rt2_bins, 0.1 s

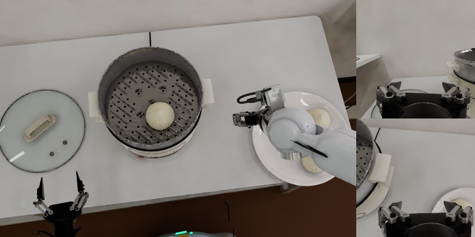R 529 -214 203, 45 7 -89, 16 -99 0, 90. L 387 318 210, 98 14 -15, 12 -99 -11, 90. Camera 188 18 1241, 31 -2 -95, -8 -100 0

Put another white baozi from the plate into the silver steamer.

0 127 119 120 129 128 126 1 128 128 128 128 128 128 0
